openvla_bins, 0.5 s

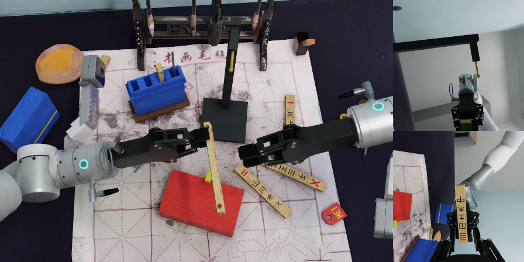R 75 34 611, -95 25 17, -25 -36 -90, 28. L 9 10 640, 96 -21 -16, -22 -33 -92, 17. Camera 808, 0 -41 -91

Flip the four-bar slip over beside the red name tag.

128 128 128 128 128 128 101 129 126 127 122 130 123 0
